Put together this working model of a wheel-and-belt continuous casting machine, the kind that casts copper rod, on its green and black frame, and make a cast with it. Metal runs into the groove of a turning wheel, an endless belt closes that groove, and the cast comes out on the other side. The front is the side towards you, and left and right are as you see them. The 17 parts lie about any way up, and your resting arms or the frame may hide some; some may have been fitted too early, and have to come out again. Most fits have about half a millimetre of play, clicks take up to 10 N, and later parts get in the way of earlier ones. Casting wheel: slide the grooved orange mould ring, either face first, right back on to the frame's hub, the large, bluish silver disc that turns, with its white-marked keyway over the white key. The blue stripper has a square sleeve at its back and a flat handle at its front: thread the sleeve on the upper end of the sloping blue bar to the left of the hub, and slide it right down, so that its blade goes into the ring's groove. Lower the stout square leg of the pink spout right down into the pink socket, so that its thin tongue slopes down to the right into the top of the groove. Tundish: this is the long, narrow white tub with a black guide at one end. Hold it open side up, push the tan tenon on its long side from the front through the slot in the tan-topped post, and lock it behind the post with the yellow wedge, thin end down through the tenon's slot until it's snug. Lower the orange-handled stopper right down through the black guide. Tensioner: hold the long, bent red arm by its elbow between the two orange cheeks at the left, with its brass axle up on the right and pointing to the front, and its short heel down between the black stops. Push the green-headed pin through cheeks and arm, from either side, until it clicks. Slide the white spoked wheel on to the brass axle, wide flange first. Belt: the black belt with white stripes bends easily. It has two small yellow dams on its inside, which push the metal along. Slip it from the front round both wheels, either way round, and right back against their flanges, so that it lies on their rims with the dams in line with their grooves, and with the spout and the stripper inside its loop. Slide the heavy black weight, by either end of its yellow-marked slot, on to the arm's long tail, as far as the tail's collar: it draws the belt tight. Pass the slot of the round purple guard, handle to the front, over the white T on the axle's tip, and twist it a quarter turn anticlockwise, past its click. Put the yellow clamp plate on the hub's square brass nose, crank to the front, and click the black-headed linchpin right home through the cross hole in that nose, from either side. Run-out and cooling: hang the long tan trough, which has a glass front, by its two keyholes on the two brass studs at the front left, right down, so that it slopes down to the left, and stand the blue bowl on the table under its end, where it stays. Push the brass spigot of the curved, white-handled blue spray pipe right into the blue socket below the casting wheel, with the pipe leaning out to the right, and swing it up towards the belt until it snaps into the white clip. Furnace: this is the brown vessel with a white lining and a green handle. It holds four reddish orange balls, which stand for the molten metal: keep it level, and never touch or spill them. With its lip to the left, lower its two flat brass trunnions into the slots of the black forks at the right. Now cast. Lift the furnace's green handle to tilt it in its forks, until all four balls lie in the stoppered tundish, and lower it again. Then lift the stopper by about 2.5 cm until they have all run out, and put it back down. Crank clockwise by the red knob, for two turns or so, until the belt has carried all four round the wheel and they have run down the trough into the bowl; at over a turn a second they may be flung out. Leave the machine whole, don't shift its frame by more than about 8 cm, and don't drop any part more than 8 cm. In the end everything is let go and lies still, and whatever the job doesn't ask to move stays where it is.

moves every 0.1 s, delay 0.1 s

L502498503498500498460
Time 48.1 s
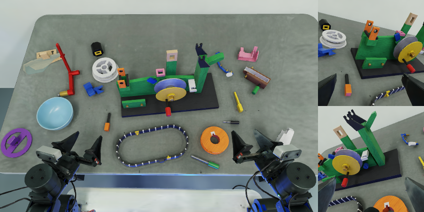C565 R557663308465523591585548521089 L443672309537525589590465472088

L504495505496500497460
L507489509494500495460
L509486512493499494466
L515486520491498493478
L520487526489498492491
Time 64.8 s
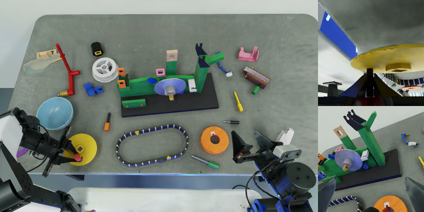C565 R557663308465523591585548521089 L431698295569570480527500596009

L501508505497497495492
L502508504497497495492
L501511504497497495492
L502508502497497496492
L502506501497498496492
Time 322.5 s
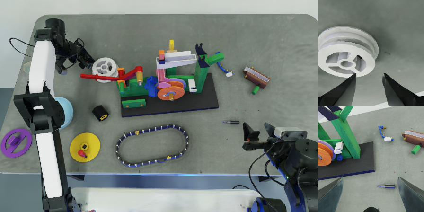C565 R566664314478545586595528510069 L428696398539586534435500576035

R498497499
R498497499
R498497499
R498497499
R498497499
R498497499
R499498499
hold
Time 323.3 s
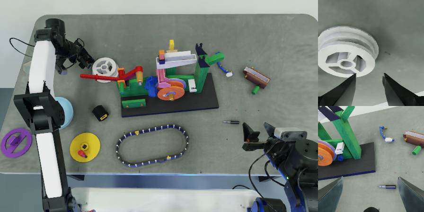C565 R566664314477545587595528510069 L428696398539586534435500576035

hold
hold
L503507503
L506515506
L507519508
L508520507
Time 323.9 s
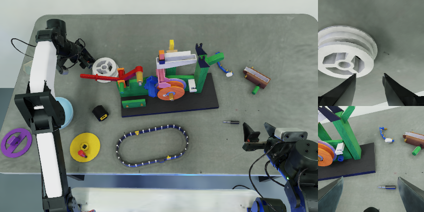C565 R566664314477544587595528510069 L429699400539585534435499576035

L506517505
L505513504
L504512503
L504512503
L504511503
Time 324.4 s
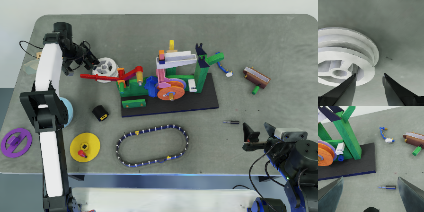C565 R566664314477544587595528511069 L431703401539585534435499576035

L504511503
L504509503
L503506502499501500464
L501505501499500500464
L501505499498500500478
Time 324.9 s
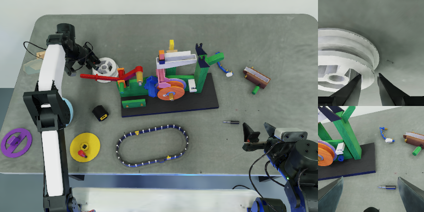C565 R566664314477544587595528511069 L432705402539585534435499576016

L500505499499500500485
L500505499499500500485
L500505499499500500485
L500505499
L501505499
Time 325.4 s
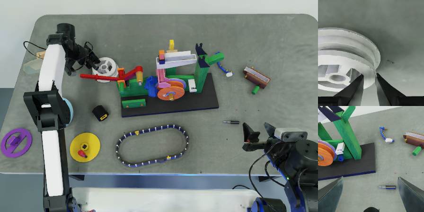C565 R566664314477544587595528511069 L432705402539585534435499576016

L500505499
L500505499
L500505499
L501505499
L501505499
L500504499
L497497496
L494490493
L497478494502502502490
L499466498506504504490
L512454508514506505490
L522450514518508506490
L536448515520510505490
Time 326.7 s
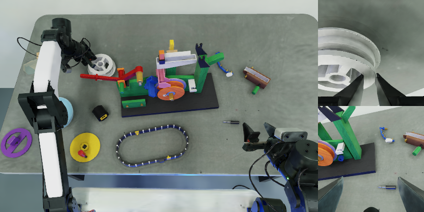C565 R566664314477544587595528511069 L433693403535584541439487578016

L543449513520510503490
L544448508520509502490
L543446506522509501490
L542444502522509501490
L542443500522508500490
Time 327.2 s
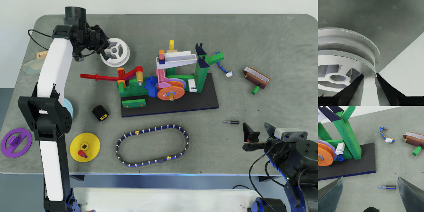C565 R566664314477544587595528511069 L453672404539572558451463579016

L541444495522508500490
L541443492522508499490
L539442488522508498490
L538441485522508498490
L537442480522508497490
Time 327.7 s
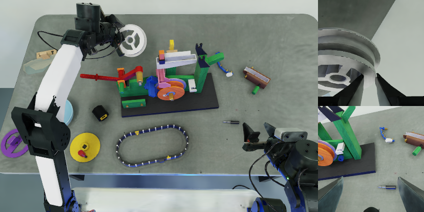C565 R566664314477544587595528511069 L471651398547554570459443571016

L536442477523508497490
L534442473523507496490
L531441471523507495490
L528441467522507494490
L526441464522507494490
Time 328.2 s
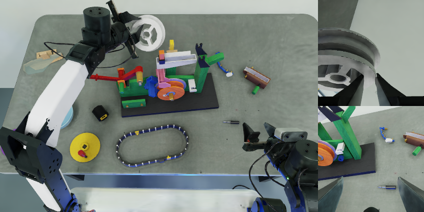C565 R566664314477544587595528511069 L487631385558531576463427558016

L525443460520507492490
L524444458518508491490
L522464461514507495490
L521483464512506500490
L517495472510505503490
